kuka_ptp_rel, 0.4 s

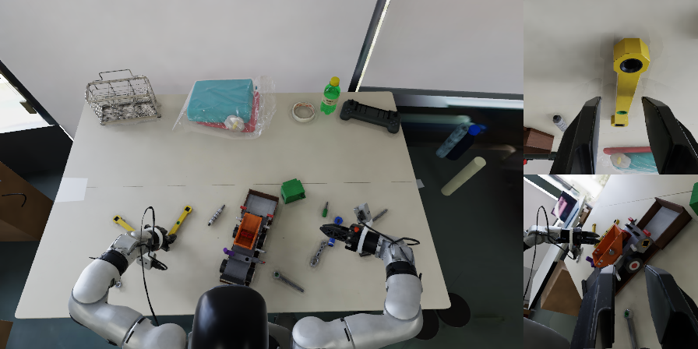R joints -64 -95 84 20 110 29 71, 286 -218 160, 43 86 -26, 48 -46 -74, 22. L joints -80 80 -100 5 91 -28 11, 324 226 25, 43 -25 -87, 49 87 -1, 33. Camera -5 -37 995, 48 -2 -88, -3 -100 1

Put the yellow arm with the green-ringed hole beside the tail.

R: GRIP(22.2)
L: PTP_REL {A1 1.30, A2 -2.82, A3 -0.26, A4 2.95, A5 -0.04, A6 1.43, A7 0.04}
L: GRIP(33.9)
